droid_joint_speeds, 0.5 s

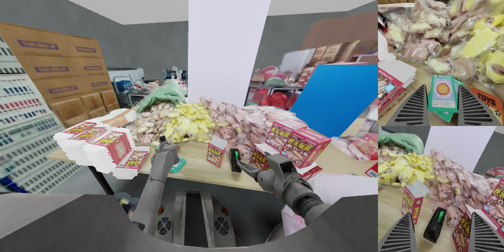R joints -155 7 5 -168 -20 -23 16, 117 -263 224, 94 -1 -33, 9 -95 30, 119. L joints 82 -9 9 -104 -16 42 48, 388 242 42, 74 39 -55, 46 -89 0, 65. Base. Camera -241 25 599, 87 0 -50, 0 -100 0

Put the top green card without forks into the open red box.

[0.00, 0.00, 0.00, 0.00, 0.00, 0.00, 0.00, 0.01, 0.00, 0.01, 0.00, 0.03, 0.00, -0.04, -0.01, 0.45, 0.000, 0.000, 0.000]
